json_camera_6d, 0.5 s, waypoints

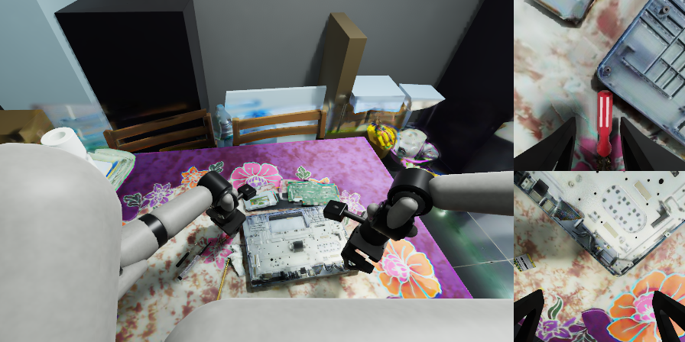R 237 189 603, -8 64 76, 59 -58 56, 89. L -74 169 768, 14 57 81, 74 49 -46, 36. Base. Camera 695, 0 -69 -72
{"right": {"position": [0.237, 0.189, 0.603], "rotation": [-0.802, -0.496, 0.332, 0.591, -0.583, 0.557], "gripper": 0.089}, "left": {"position": [-0.074, 0.169, 0.768], "rotation": [0.661, -0.663, 0.351, 0.738, 0.490, -0.464], "gripper": 0.036}, "base": [0.000, 0.000, 0.000]}

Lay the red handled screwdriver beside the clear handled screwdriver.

{"right": {"position": [0.237, 0.189, 0.603], "rotation": [-0.802, -0.496, 0.332, 0.591, -0.584, 0.557], "gripper": 0.089}, "left": {"position": [-0.072, 0.175, 0.772], "rotation": [0.666, -0.659, 0.348, 0.733, 0.490, -0.472], "gripper": 0.000}, "base": [0.000, 0.000, 0.000]}
